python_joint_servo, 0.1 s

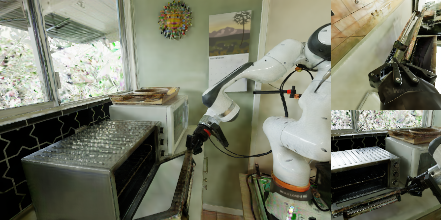R joints 26 -34 -43 -166 55 144 -30, 395 45 112, 40 70 -60, 32 51 80, 0. Camera 239 661 476, 37 -90 -22, -93 -37 -4
arm.servo_j([0.451, -0.587, -0.756, -2.894, 0.961, 2.505, -0.527])
arm.gripper.move(0.000)

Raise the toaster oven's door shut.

arm.servo_j([0.447, -0.667, -0.663, -2.882, 0.985, 2.541, -0.414])
